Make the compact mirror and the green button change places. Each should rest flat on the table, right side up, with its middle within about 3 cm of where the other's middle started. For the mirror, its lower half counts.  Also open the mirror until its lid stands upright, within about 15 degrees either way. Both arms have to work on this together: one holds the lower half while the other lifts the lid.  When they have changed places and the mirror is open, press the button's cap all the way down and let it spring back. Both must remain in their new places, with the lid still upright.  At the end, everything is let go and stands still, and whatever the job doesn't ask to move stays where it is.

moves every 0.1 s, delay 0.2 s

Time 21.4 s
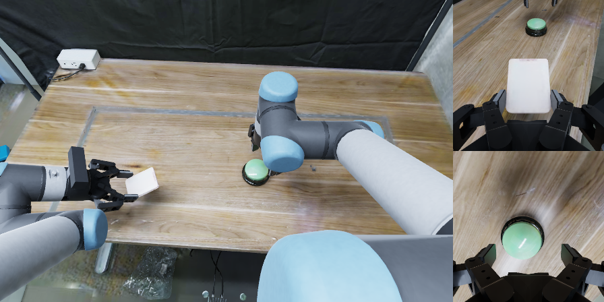C557 R527676352500600500547500411085 L442665328571564527536500407059

R499499502
R499499502
hold
hold
hold
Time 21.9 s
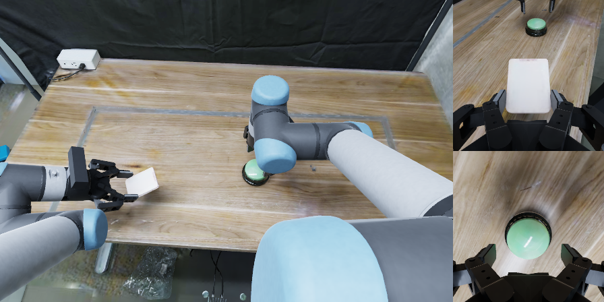C557 R525678353500600500545500411085 L442665328572564527536500407059

hold
R500511500
R500530500
R500539499
R500526499
R500509498
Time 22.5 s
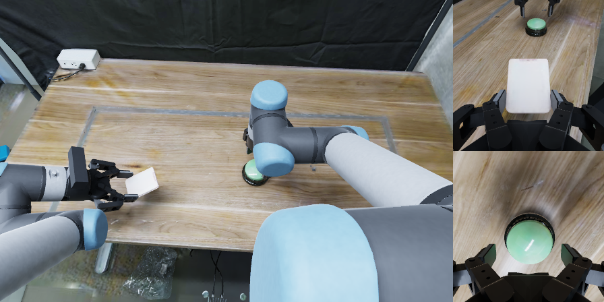C557 R525686354500600501545500411085 L442665328572564527536500407059

R500501498
R500501498
R500501498
R500501498
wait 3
R500501499
R501503499
R501504499
R500505500
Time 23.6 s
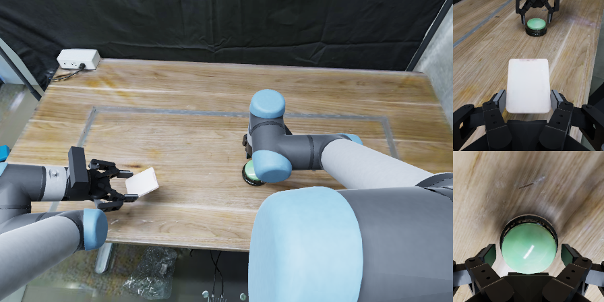C557 R525689353500600500545500411085 L442665328572564527536500407059

R500504500
R501504501
R501502501500500500466
R501502501500500500466
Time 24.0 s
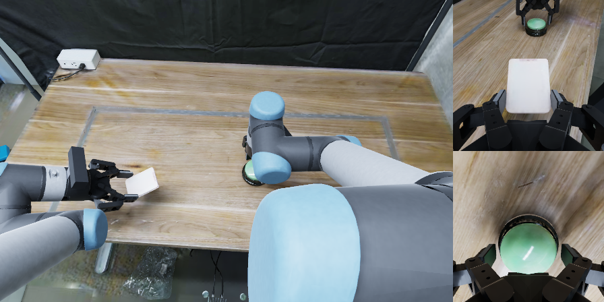C557 R525690353500600500545500411085 L442665328572564527536500407059

R501500501500500500467
R501498500500500500478
R501499500500500501478
R501498500500500501478
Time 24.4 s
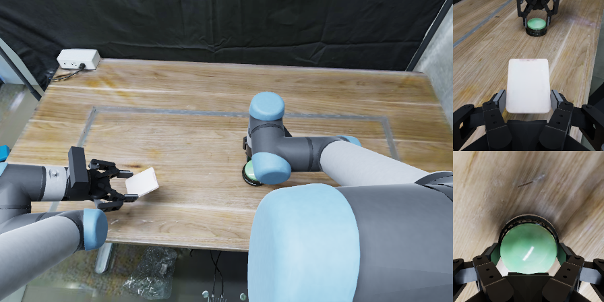C557 R525690353500600500545500411073 L442665328572564527536500407059

R501496501
R501493501
R501486502
R501480503
R501476503
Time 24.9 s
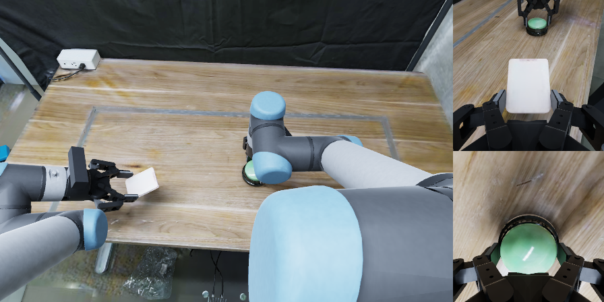C557 R524689352500600499546499411073 L442665328572564527536500407059

R501477503
R501485503
R501491504
R501496503
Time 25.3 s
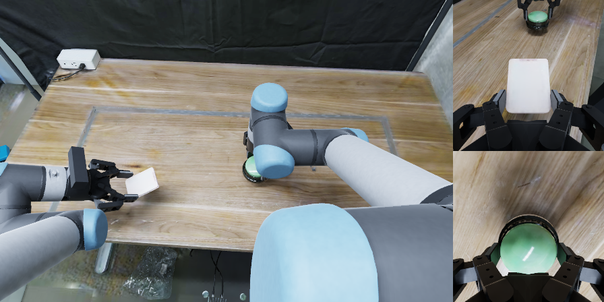C557 R524682352500600499546499411073 L442665328572564527536500407059

R501496503
R501497503
R501497503
R501498502
R501498501
hold
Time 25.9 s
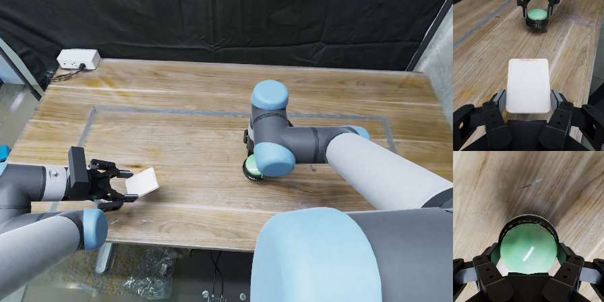C557 R525681353500600500546500411073 L442665328572564527536500407059

hold
R496501498
R485503493500503500490
R468505485500507500490
R453507475500510500490
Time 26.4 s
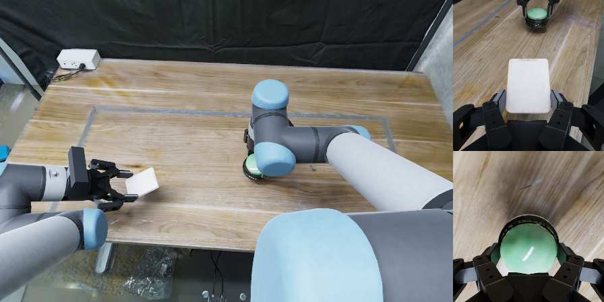C557 R524681352500600500545500411073 L442665328572564527536500407059

R443509466500512500490
R438511459499514499490
R437512454499515499490
R440511452500514500490
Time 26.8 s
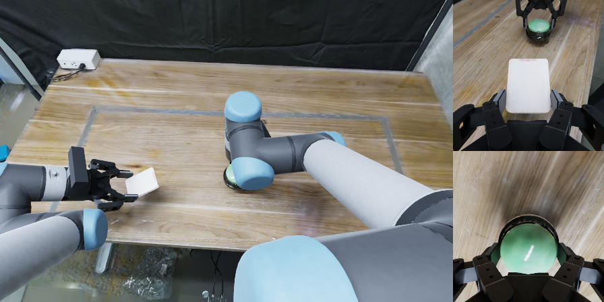C557 R507683345500600500533500406073 L442665328572564527536500407059

R447511452500513500490
R456509456500512500490
R467508463499509500490
R480506475500506500490
